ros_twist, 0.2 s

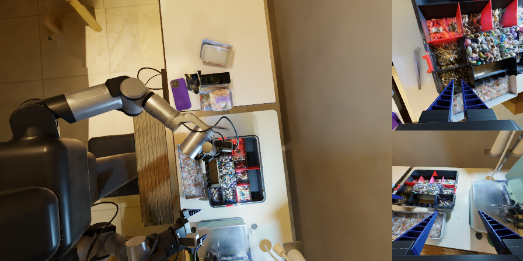R 438 -231 162, 80 10 -59, 11 -99 -1, 103. L 509 62 68, 26 -21 -94, -18 -97 16, 20. Camera 446 110 1039, 0 5 -100, 99 -10 0

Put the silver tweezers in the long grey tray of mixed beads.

right_twist: {linear: {x: 0.000, y: 0.000, z: 0.000}, angular: {x: 0.00, y: 0.00, z: 0.00}}
right_gripper: {position: 0.103}
left_twist: {linear: {x: -0.009, y: 0.072, z: 0.090}, angular: {x: 0.05, y: -0.03, z: -0.02}}
left_gripper: {position: 0.022}
